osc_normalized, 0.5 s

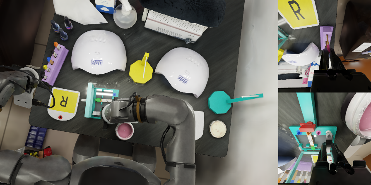R 174 59 32, -2 22 -97, -99 -10 -1, 13. L 263 282 92, 36 -4 -93, 14 99 2, 5. Camera 146 30 859, 15 -9 -99, 17 -98 11

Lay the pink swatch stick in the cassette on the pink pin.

[0.003, -0.002, -0.015, 0.015, -0.006, -0.014, 0.80, 0.003, -0.001, 0.078, 0.000, 0.000, 0.000, 0.97]
